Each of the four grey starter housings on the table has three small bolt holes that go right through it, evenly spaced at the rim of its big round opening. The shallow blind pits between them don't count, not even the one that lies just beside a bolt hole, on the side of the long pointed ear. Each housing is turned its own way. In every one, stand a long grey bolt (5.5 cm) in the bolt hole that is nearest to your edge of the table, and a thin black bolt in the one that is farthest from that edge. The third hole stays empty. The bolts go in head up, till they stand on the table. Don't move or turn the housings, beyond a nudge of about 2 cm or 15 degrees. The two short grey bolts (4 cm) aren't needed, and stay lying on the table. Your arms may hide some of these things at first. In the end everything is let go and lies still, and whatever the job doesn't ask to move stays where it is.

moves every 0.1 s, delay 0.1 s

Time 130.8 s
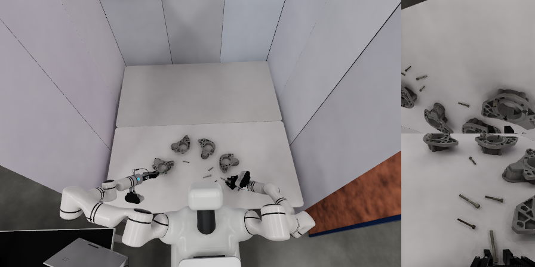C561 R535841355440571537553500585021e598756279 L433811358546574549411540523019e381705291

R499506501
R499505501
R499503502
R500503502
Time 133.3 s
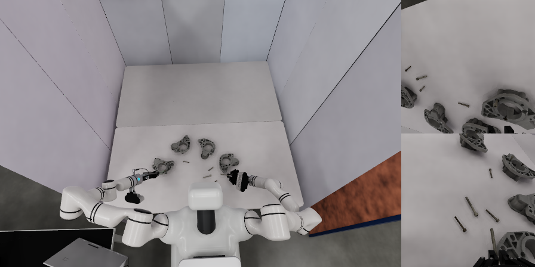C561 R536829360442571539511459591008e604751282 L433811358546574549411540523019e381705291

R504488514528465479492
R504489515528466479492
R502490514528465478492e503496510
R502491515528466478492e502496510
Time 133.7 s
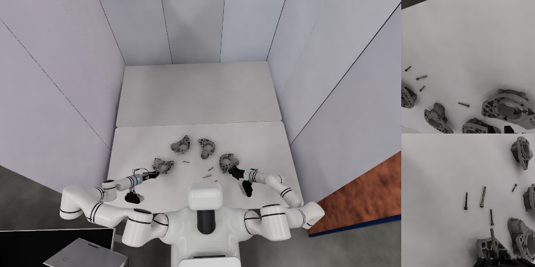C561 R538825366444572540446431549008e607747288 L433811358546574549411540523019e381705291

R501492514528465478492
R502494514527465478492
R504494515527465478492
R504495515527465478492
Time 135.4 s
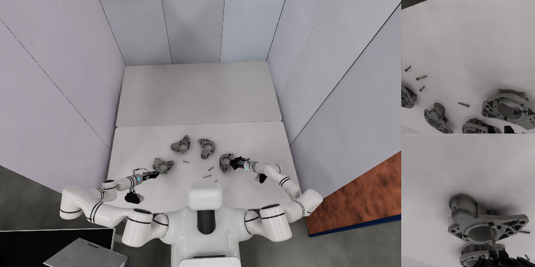C561 R540823379447573543437500423008e607744299 L433811358546574549411540523019e381705291

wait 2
R501501500
R502501500
R502502500
R501502500
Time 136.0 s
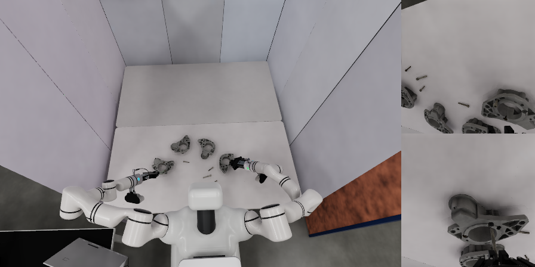C561 R541824379447573543437500422008e607744299 L433811358546574549411540523019e381705291

R501503499
R501503500
R501503500
hold
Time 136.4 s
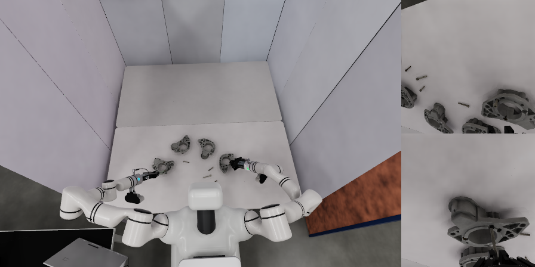C561 R541825379447573543437500422008e606744298 L433811358546574549411540523019e381705291

R500502500
R501503501
R501502501
R500502501
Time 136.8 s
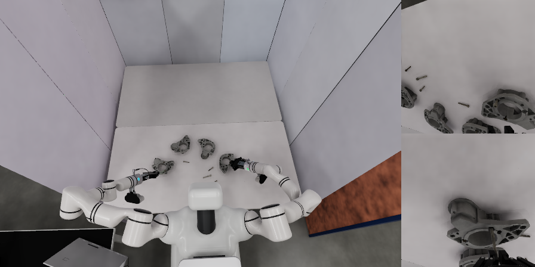C561 R541826379447573543437500422008e606745298 L433811358546574549411540523019e381705291

hold
R500501501
R501501501
R501501501
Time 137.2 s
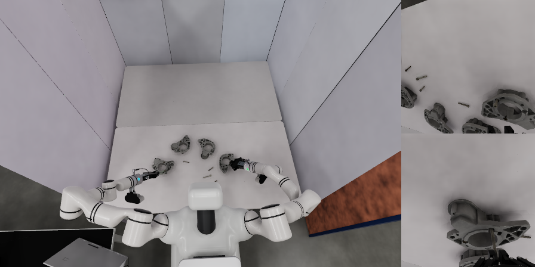C561 R541826379447573543437500422008e605745298 L433811358546574549411540523019e381705291

R500501501
R500501501
hold
R501501501
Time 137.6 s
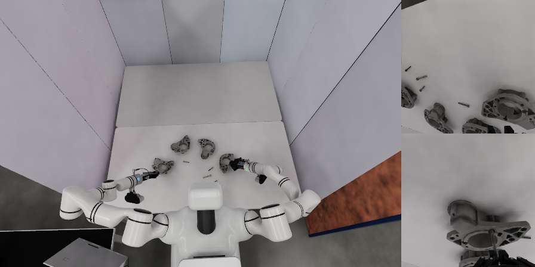C561 R541827379447573543437499422008e605745298 L433811358546574549411540523019e381705291

R501501501
R500502500
hold
R501502500
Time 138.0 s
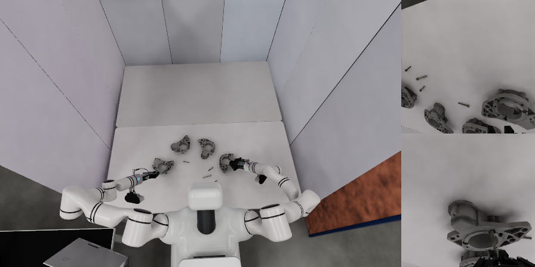C561 R541827379447573543437500423008e605746298 L433811358546574549411540523019e381705291

R501502500
R500502500
R500502500
R500503500
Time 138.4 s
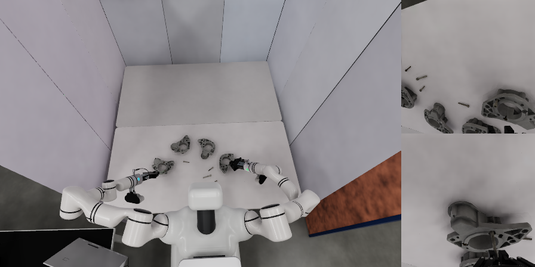C561 R541828379447573543437500422008e605746298 L433811358546574549411540523019e381705291

R500505500
R500506500
R500504500
R500505500
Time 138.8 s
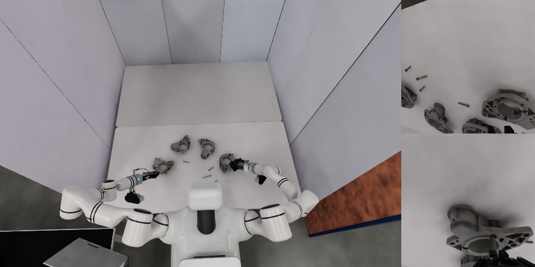C561 R541830379447573543437500422008e604747298 L433811358546574549411540523019e381705291

R500506500
R500505500
R500505500
R501506501
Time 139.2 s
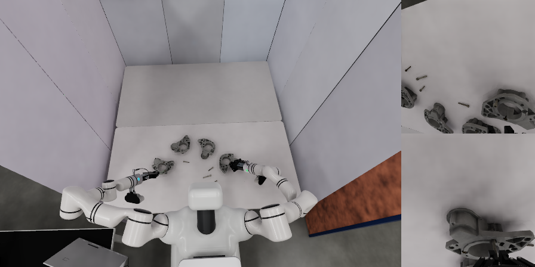C561 R541832379447573543437500422008e603748298 L433811358546574549411540523019e381705291

R500504500
R500504500
R500504500
R500503500500501500514
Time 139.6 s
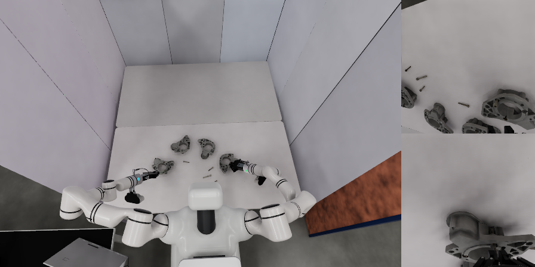C561 R541833379447573543437500422008e602749298 L433811358546574549411540523019e381705291

R500501501500500500512
R500501500500500500510
hold
hold
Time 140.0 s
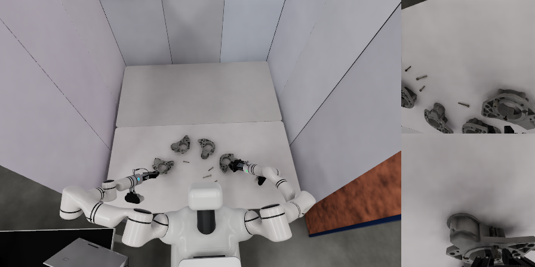C561 R541834379447573543436500423019e602749298 L433811358546574549411540523019e381705291

hold
hold
R500495497499501500500
R501491494498502501500
R500489490486511505500
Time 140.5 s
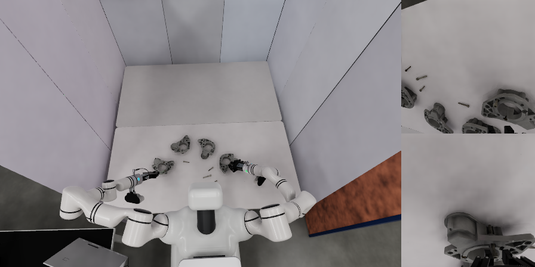C561 R540832378447573543435498424019e602748299 L433811358546574549411540523019e381705291

R498491486474521509500
R493491487471523508500
R493494488470526507500
R491496489469527506500
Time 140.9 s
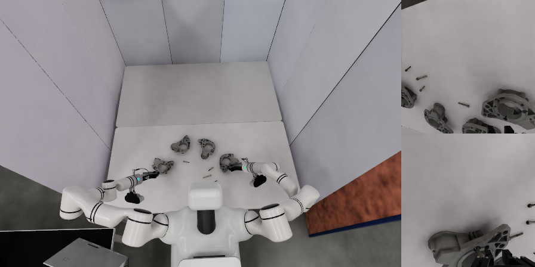C561 R539829373450581530417465456019e604743304 L433811358546574549411540523019e381705291

R490496489469528505500
R489497490469529504500e485498524
R488498490470530503500e481501524
R487501488470531500500
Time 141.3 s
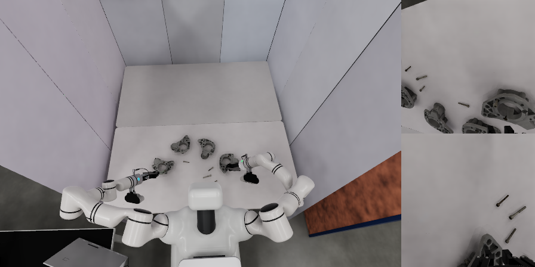C561 R535828367455589510415454523019e599740315 L433811358546574549411540523019e381705291

R487501488470531499500
R486501489471531497500
R486503488470532496500
R485505489474527495500
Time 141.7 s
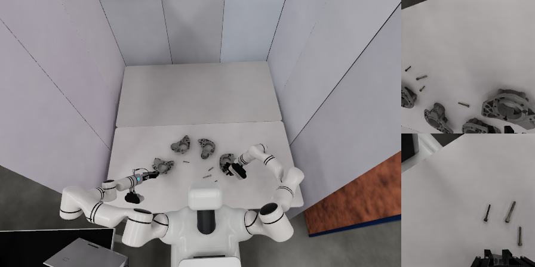C561 R531830362460591491438480576019e589740324 L433811358546574549411540523019e381705291

R486507490478524494500
R489507493488513496500
R493507495496503499500
R498505497
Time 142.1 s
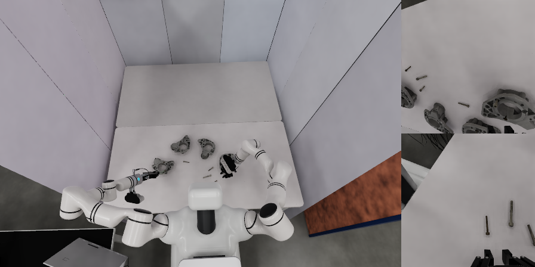C561 R528832360462591482456499590019e580739329 L433811358546574549411540523019e381705291

hold
hold
hold
R496501499
R491503497
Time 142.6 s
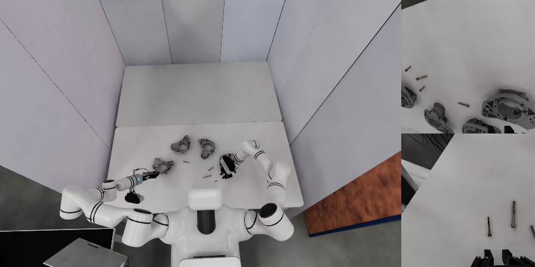C561 R527834359462591482456500590019e579740329 L433811358546574549411540523019e381705291

R483508493
R481512491
R485509492
R491510495
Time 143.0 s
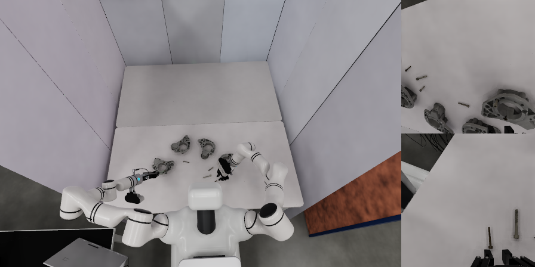C561 R521837356462591482456500590019e577742328 L433811358546574549411540523019e381705291

R493512497
R495511497
R496508498
R498508499
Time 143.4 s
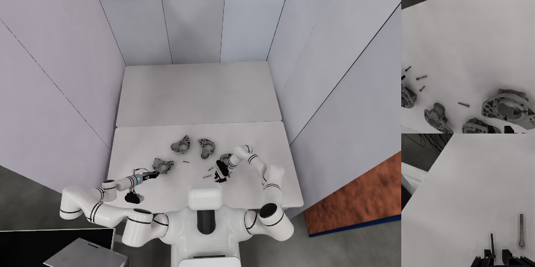C561 R519841355462591482456500590019e574744328 L433811358546574549411540523019e381705291

R498507499
R499506499
R499506500
R500505500
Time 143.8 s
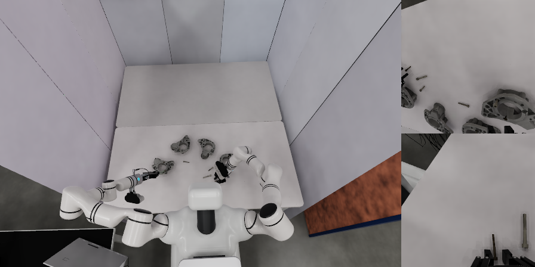C561 R519844355463591482456500590019e572745328 L433811358546574549411540523019e381705291

R499503500
R499502500499500501492
R498502500499500501492
R499502500500501500495
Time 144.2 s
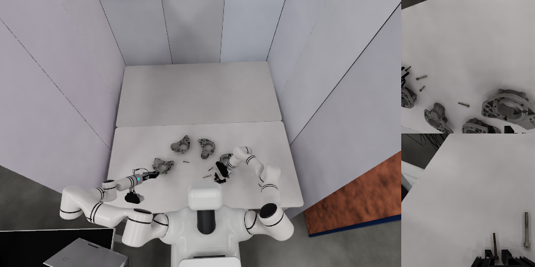C561 R519845355462591481456500590015e571745328 L433811358546574549411540523019e381705291

R499502500
R501502500500500500488
R502502500500500500488
R501501500500500500494
